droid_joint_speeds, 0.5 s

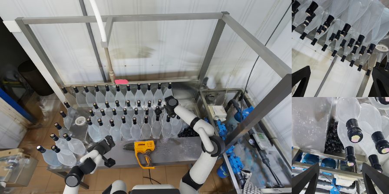R joints 31 163 76 -94 43 20 -91, 519 -163 295, 2 -25 -97, 96 27 -5, 62. L joints 47 69 126 -141 26 -38 -87, 281 265 377, 78 -1 -63, -34 84 -43, 90. Camera -65 34 1158, 65 -1 -76, -2 -100 0

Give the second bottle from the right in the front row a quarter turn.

done
